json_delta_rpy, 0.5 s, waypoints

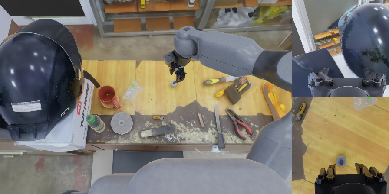R 521 -130 73, 1 0 -100, 90 45 1, 51. L 301 570 370, 72 -40 -57, -48 -88 0, 89. Camera 112 17 926, 34 0 -94, -1 -100 0

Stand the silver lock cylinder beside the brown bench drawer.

{"right": {"position": {"x": -4.0, "y": -6.7, "z": -0.5}, "rotation": {"roll": 0.0, "pitch": 0.0, "yaw": 1.0}, "grip": 0.58}}
